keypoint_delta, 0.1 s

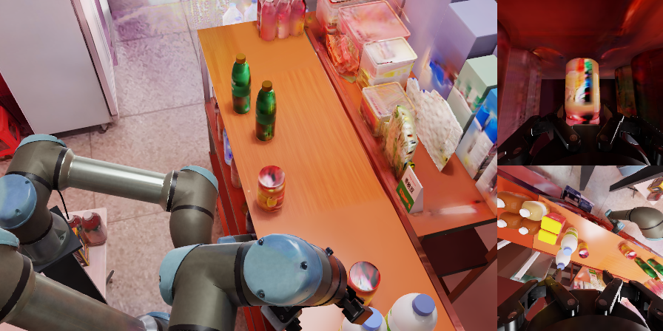R 148 734 302, 37 87 31, -62 -2 78, 88. L 210 1435 749, 94 22 24, -25 0 97, 87. Camera 1539, 0 80 59, 100 0 0

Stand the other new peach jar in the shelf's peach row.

L460458488500499505502498496
